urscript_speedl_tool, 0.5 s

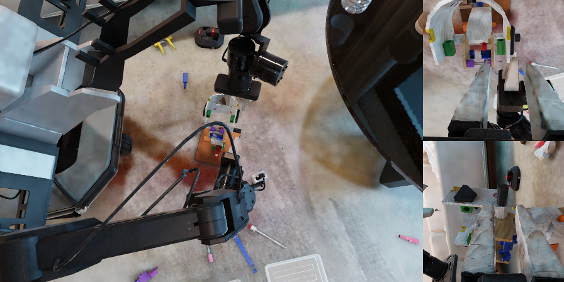R 69 788 272, 27 17 95, -2 99 -17, 18. L 66 688 346, -1 99 -16, 96 -4 -26, 36. Camera 987, 0 94 33, 100 0 0

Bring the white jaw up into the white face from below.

speedl(in_tool([0.000, 0.000, 0.000, 0.00, 0.00, 0.00]), a=5) # right
rq_move(210) # right
speedl(in_tool([0.219, -0.011, 0.120, -0.07, 0.36, 1.04]), a=5) # left
rq_move(156) # left
